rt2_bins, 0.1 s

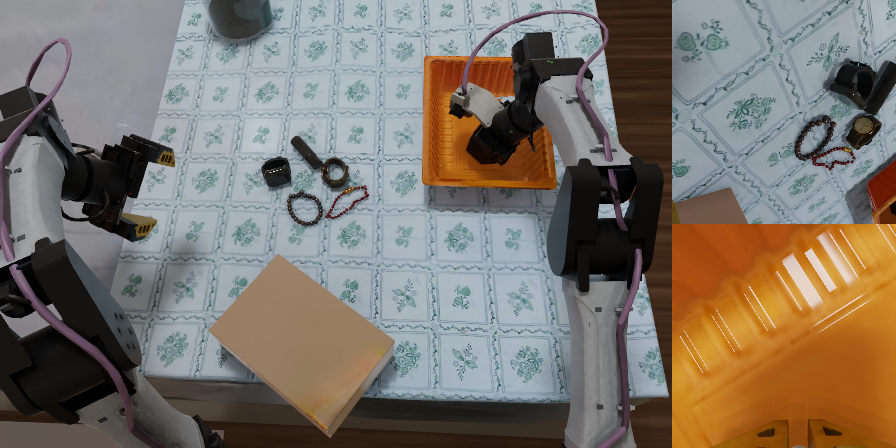R 546 -139 16, 17 38 -91, 84 -53 -6, 7. L 366 340 160, 37 -38 -85, 81 -31 49, 80. Camera -29 20 842, 46 8 -89, 6 -100 -6

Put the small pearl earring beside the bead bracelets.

0 127 128 130 128 129 128 248 128 128 128 128 128 128 40
